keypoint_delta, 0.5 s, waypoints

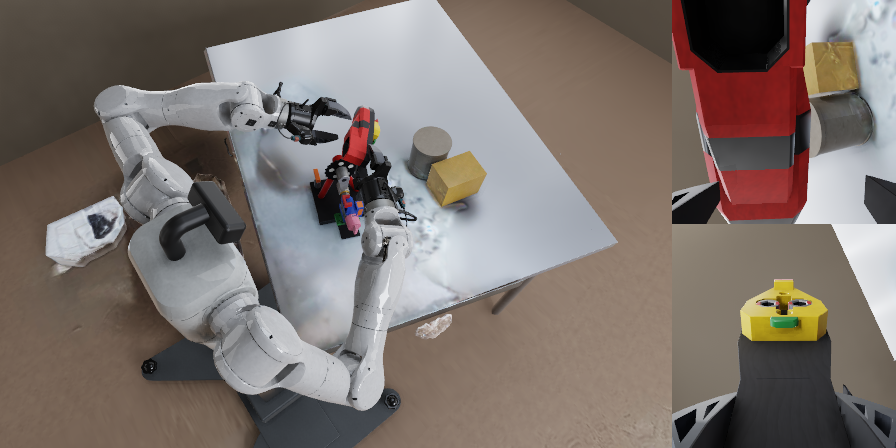R 70 872 714, -16 -1 99, -42 90 -6, 48. L 12 872 809, 87 46 17, -46 89 -6, 83. Camera 1199, 0 86 51, 100 0 0

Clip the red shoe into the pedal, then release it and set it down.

R500500500482539498519461503 L522493473508498492505486492
